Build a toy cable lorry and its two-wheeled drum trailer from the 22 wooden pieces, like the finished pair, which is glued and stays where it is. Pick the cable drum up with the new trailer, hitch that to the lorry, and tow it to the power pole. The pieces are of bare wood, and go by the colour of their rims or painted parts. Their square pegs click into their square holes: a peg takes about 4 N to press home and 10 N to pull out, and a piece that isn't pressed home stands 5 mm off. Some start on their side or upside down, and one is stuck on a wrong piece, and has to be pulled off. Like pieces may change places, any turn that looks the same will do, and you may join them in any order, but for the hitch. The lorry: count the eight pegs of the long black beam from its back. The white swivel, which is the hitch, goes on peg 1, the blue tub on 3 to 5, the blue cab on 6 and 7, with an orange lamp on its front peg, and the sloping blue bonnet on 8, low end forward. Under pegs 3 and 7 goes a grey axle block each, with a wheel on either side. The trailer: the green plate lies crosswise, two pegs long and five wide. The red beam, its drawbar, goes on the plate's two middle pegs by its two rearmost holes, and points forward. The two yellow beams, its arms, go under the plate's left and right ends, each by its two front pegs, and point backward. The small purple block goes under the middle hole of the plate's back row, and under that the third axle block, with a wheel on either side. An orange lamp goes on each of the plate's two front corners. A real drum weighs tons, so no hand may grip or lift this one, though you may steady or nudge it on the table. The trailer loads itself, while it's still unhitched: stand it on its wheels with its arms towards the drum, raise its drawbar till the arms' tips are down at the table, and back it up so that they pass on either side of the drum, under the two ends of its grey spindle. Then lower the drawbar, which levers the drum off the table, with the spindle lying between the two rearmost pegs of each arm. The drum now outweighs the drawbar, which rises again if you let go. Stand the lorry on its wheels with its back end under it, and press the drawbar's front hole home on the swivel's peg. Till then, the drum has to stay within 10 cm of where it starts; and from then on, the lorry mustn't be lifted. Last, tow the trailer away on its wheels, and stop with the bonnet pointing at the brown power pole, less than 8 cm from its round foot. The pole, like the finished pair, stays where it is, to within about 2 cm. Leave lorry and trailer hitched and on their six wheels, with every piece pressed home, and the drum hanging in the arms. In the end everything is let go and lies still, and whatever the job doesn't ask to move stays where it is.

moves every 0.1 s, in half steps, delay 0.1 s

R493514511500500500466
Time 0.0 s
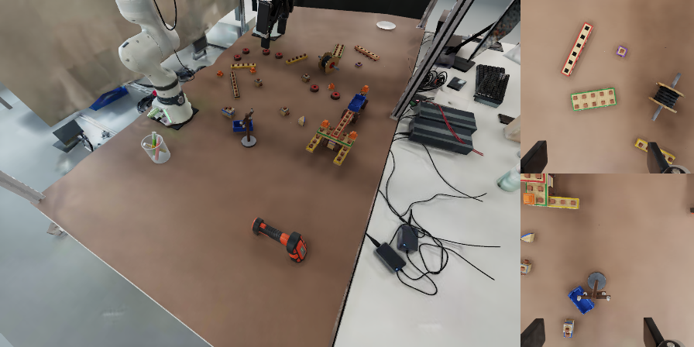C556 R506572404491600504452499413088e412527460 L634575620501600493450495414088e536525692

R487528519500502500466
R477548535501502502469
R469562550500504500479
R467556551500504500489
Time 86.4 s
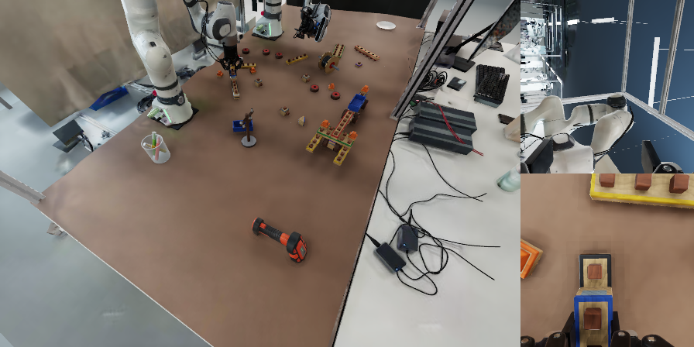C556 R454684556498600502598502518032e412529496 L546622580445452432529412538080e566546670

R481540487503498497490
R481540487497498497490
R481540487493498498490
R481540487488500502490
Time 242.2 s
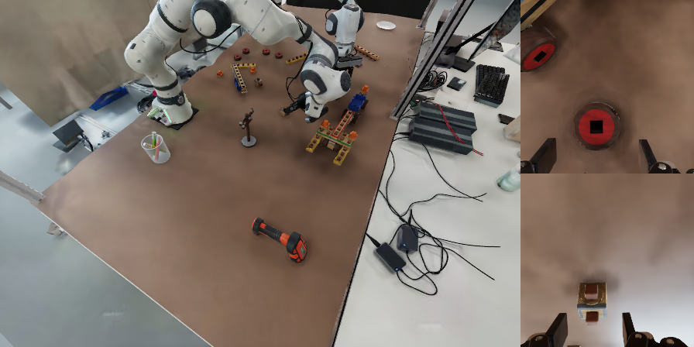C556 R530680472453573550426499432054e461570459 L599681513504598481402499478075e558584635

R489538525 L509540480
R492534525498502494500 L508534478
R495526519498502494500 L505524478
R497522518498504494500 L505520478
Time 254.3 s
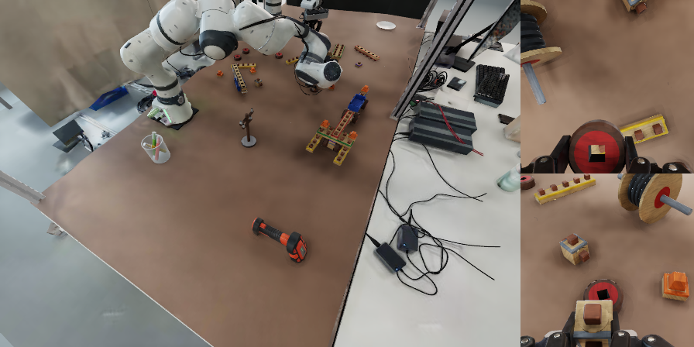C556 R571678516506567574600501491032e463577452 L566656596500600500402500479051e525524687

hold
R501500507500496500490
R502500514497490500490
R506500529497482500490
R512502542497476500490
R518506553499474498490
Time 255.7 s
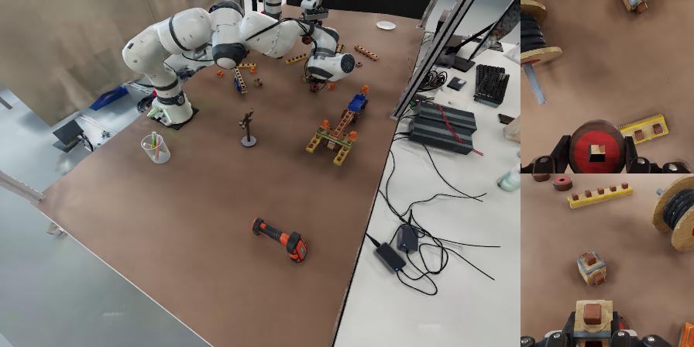C556 R571677527486567573598501517032e468590461 L566656596500600500402500479051e525524687

R515516511
R512516508
R511512507
R508510506
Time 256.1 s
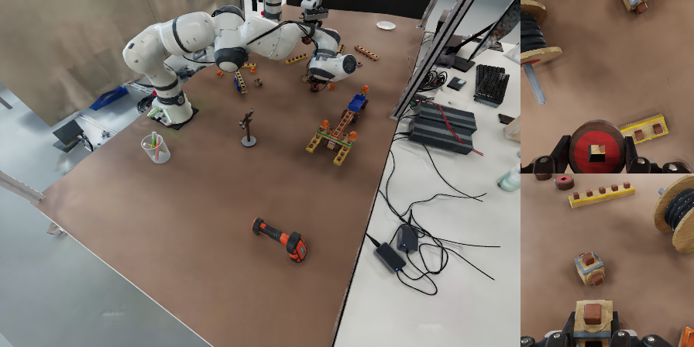C556 R572678528485567573598501519032e469594463 L566656596500600500402500479051e525524687

R508510506
R506510508
R506510508
R506510508
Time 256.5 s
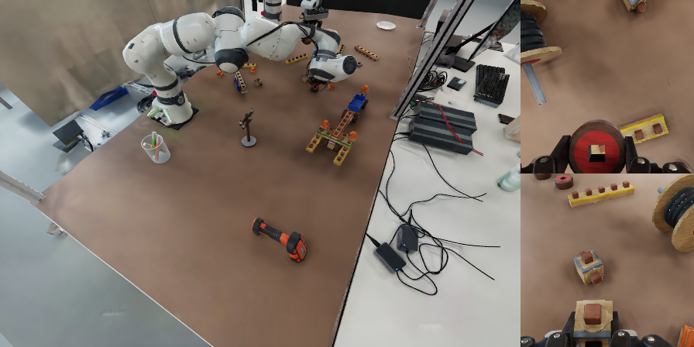C556 R572679527485566573598501519032e469595463 L566657596500600500402500479051e525524687

R506508508
R506508508
R506508508
R505508509
R504506507
R504504505
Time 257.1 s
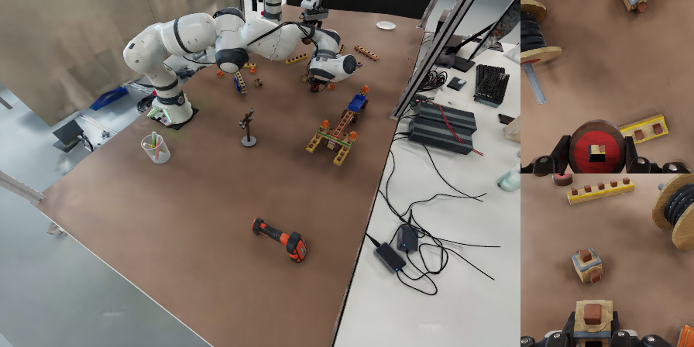C556 R573680528485568572598501520032e470596464 L566657596500600500402500479051e525524687

hold
hold
hold
hold
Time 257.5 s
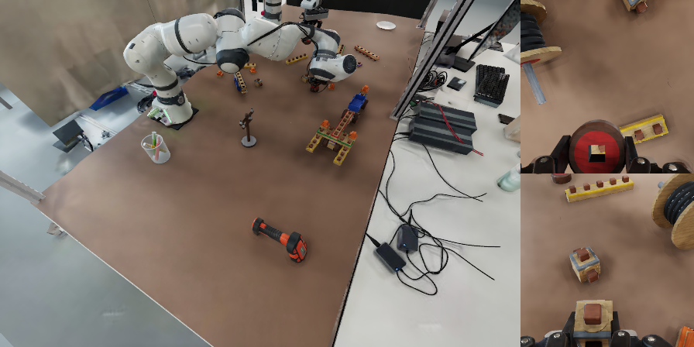C556 R573680529486568572598500520032e470596465 L566657596500600500402500479051e525524687

hold
R497498503
hold
hold
hold
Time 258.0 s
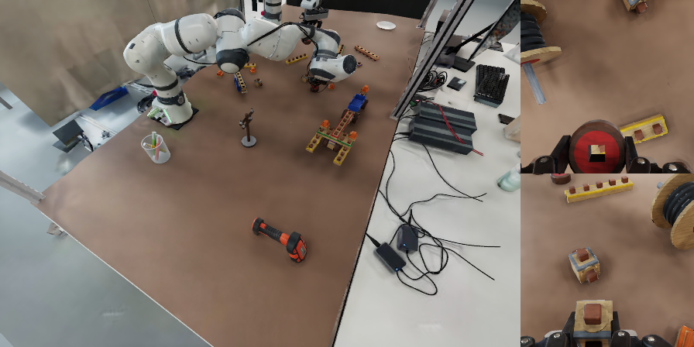C556 R573680529486568572598500519032e470597465 L566657596500600500402500479051e525524687

hold
hold
R497498500
R497500500
hold
hold
R497502500
hold
hold
hold
R500500500
R500500500
R501500502
R501502502
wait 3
R503504500
R503506500
R503506500
R503508500
R503508500
R503506500
R503506500
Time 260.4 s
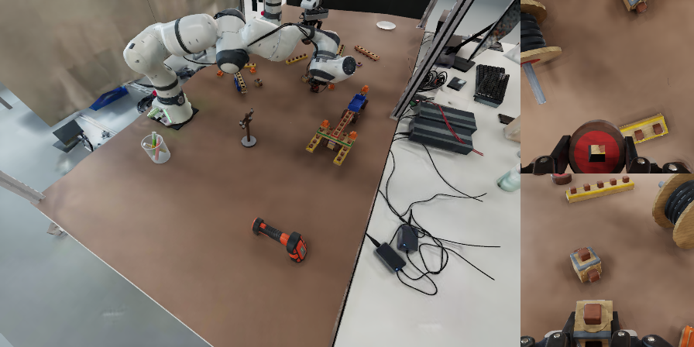C556 R573681529485567572598501519032e470597465 L566657596500600500402500479051e525524687

R503506500
R503506500
R503506500
R503506500
R503506500
R503506500
R503506500
R503506500
R503506500
R503506500
R502506499
R504504499
R506502498
R507502499
R507502499
R509502498
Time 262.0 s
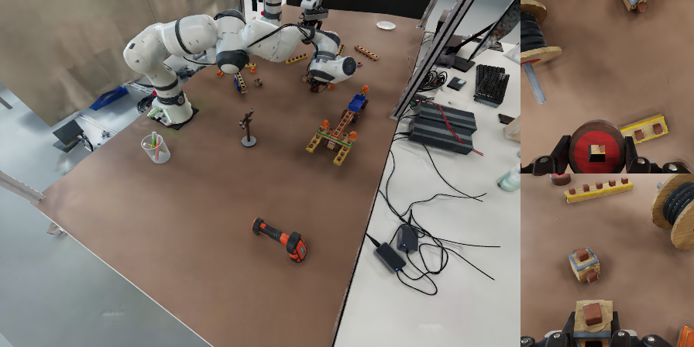C556 R573681529486567573598500519032e470598465 L566656596500600500402500479051e525524687

R507502496
R506502495
R505504496
R503504495
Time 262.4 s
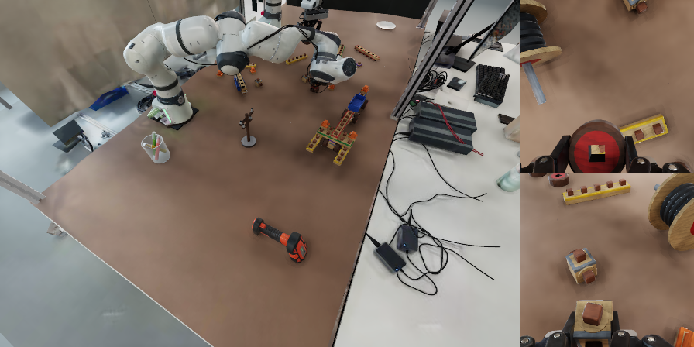C556 R574681529486566574598500519032e470599465 L566656596500600500402500479051e525524687

R502504496
R497506497
R493506498
R493506498
R493506498
R493506498
R493506498
R493506498
R493506498
R493506498
R493506498
R493506498
R493506498
R493496498
R493488498
R493484498
R493480498
R493482498
R493486498
R492486496
R492488496498498501490
R492488496
R492488496
R492490496
R492490496
R492490496
R492492496
R492492496
R492492496
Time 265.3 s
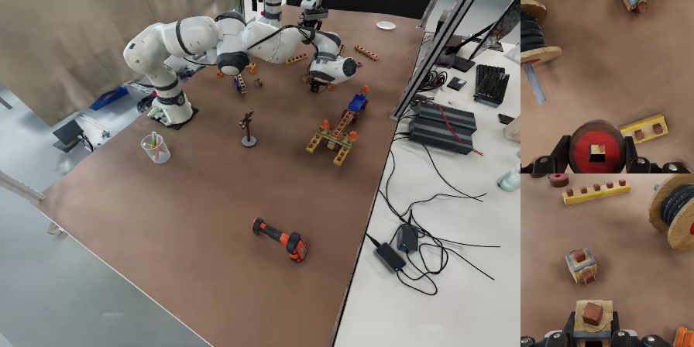C556 R574681529486566574598500519032e470599465 L566656596500600500402500479051e525524687

R495494497
R496494498
R496498498
hold
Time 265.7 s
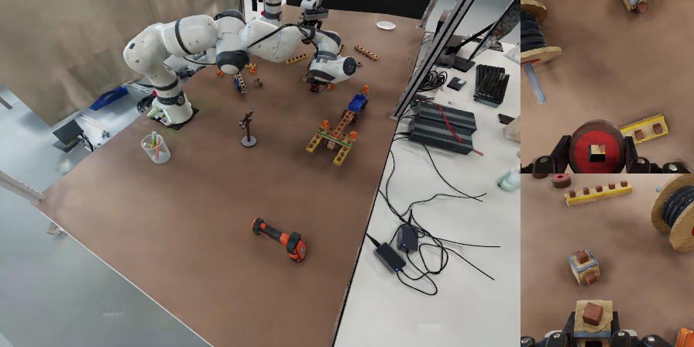C556 R573680529485566574598500519032e470597465 L566656596500600500402500479051e525524687

hold
hold
hold
hold
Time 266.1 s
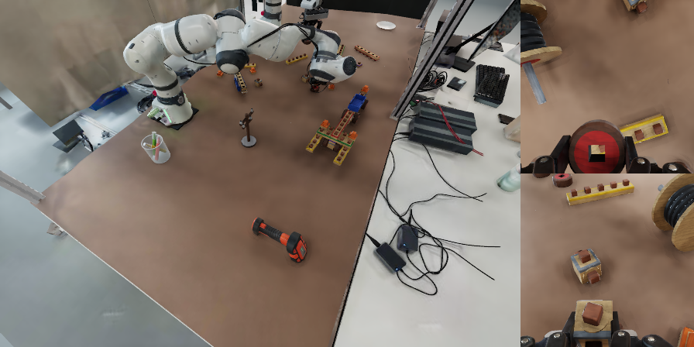C556 R573680529485566573598500520032e470597465 L566656596500600500402500479051e525524687

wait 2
R504500502
R504500502
R504500502
R504500502
R504500502
R504502502
R504502502
R504502502
R505504503
R505506503
R504506505
R503508503
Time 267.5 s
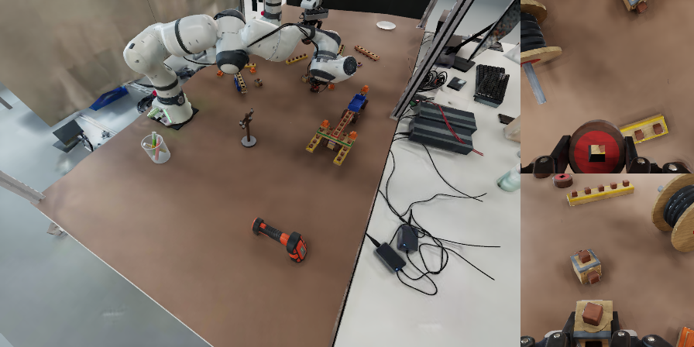C556 R573680528485566573598500520032e470597465 L566656596500600500402500479051e525524687

R501506502
R503504500
hold
R502500499
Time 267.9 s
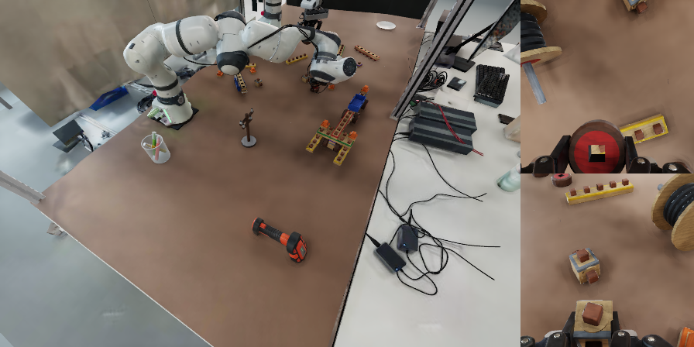C556 R573681529485566573598500520032e470598465 L566656596500600500402500479051e525524687

R500502500
hold
R497504500
R499504498
R499506498
R499506498
R499506498
R499506498
R499506498
R499506498
R499506498
R497506500
R497506500
R497506500
R497506500
R497506500
R497504500
R494502499
R493502498
R492502499
R490502498
R487502497
R489504499
R489504499
R489504499
R489504499
R492506499
R497506500
R497506500
R497506500
R497506500
R497506500
R497506500
R497506500
R497506500
R497506500
R497506500
R497506500
R497504500
R499500498
R495492491
R489484483
R483482473
R478482464
R475480461
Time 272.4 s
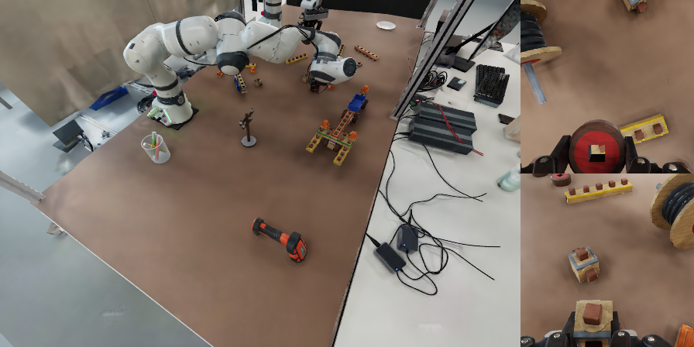C556 R573681528485566574598500519032e470598465 L566656596500600500402500479051e525524687

R474480462
R474480469
R475478476
R476478481
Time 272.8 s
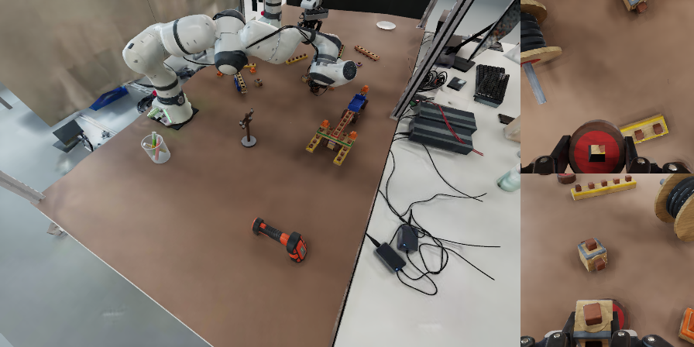C556 R571681522485566574598501520032e469596461 L566656596500600500402500479051e525524687

R477476482
R481476487
R485476492
R489476496
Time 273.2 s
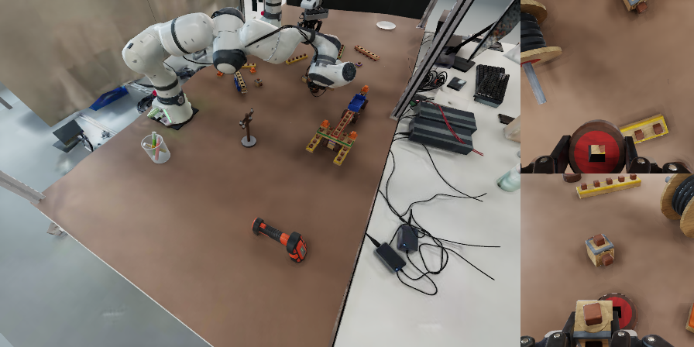C556 R570681520484566573598502520032e469594459 L566656596500600500402500479051e525524687

R492476499
R493476501
R488478502
R482486507
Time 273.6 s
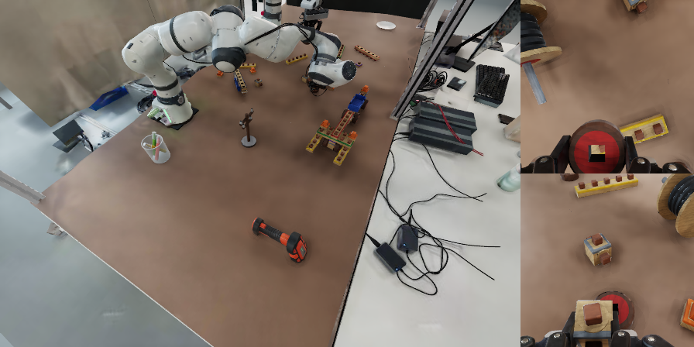C556 R571679519486567573598500519032e468591458 L566656596500600500402500479051e525524687

R478500511
R480510514
R486514514
R495512509
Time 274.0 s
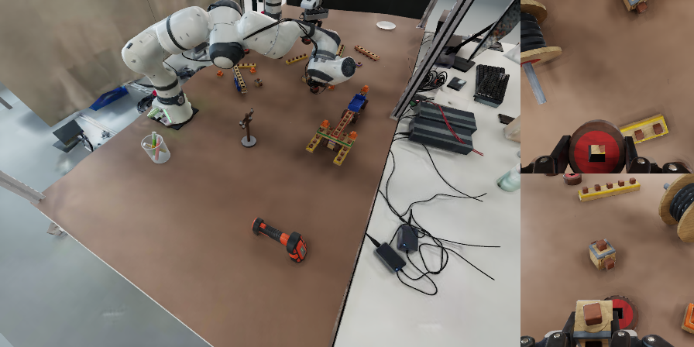C556 R569677519486567573598500519032e467588457 L566656596500600500402500479051e525524687

R503504503
R507500499
R509498498
R509498498
R508498501
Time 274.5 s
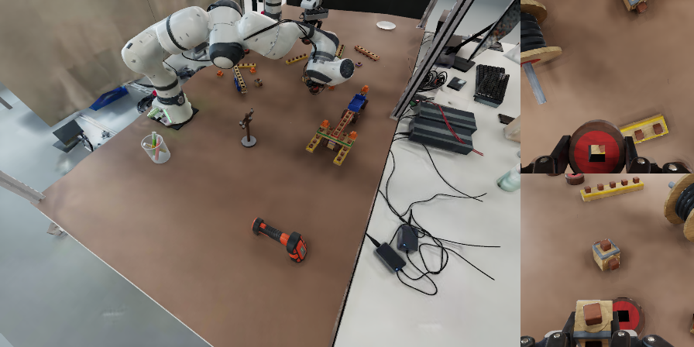C556 R568678520485567573598501520032e467587457 L566656596500600500402500479051e525524687

R507500502
R507500502
R504502502
R504504502
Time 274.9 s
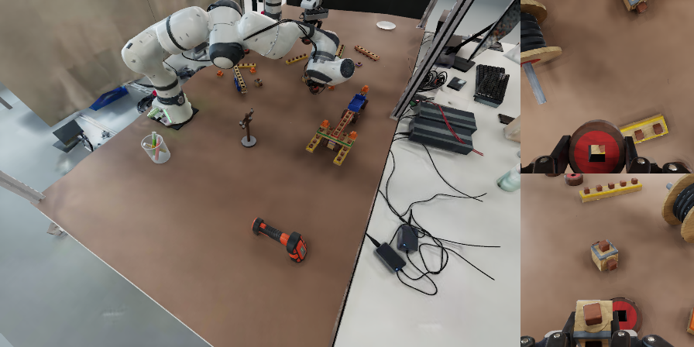C556 R568677520485566573598500519032e467588457 L566656596500600500402500479051e525524687

R501504502
R500504503
hold
hold
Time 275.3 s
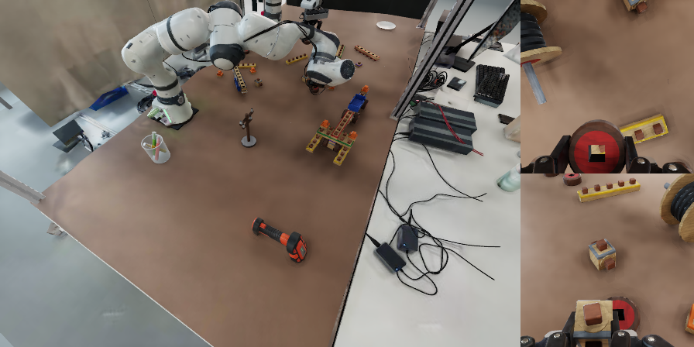C556 R569678520486566574598500519032e467588457 L566656596500600500402500479051e525524687

hold
hold
R496498498
R496500495
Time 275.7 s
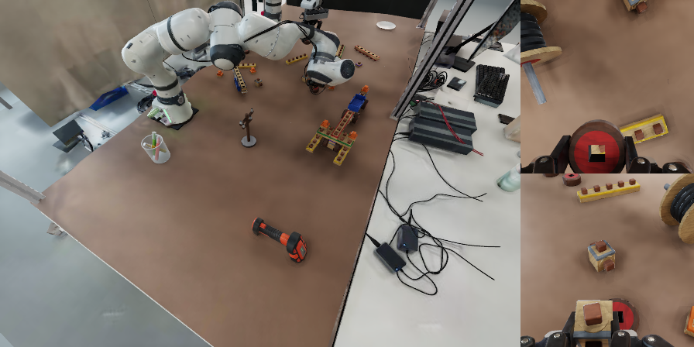C556 R569678521486566574598500519032e467589457 L566656596500600500402500479051e525524687

R496500495
R496500495
R497502497
R499502496
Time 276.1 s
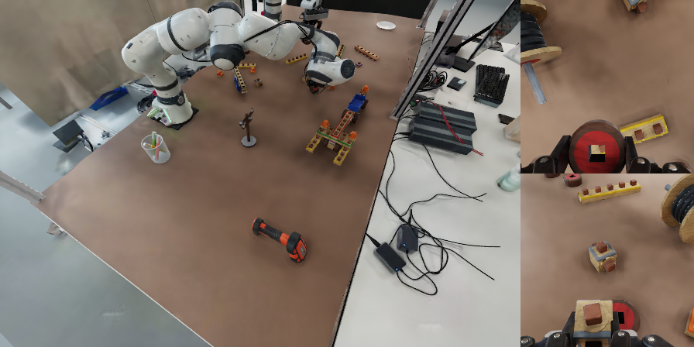C556 R569678521485566574598500519032e467589457 L566656596500600500402500479051e525524687

R503502503498504501490
R508502509497510500490
R515502521497516500490
R520504530497522500490
R516502531498520501490
R510500531498520501490
R509496526498520501490
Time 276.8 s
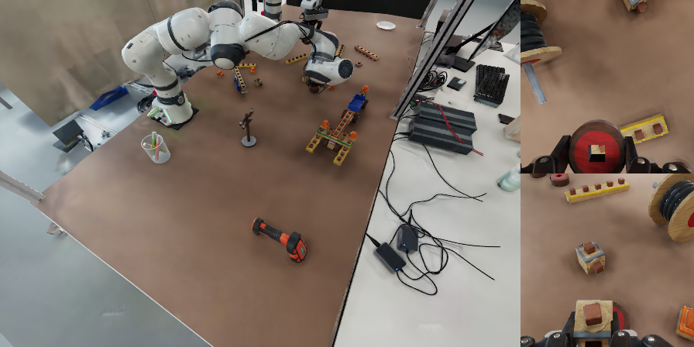C556 R572679524491566574599499513032e468589458 L566656596500600500402500479051e525524687

R508494522498520501490
R505496519498518501490
R503496519498516501490
R499498514498512501490
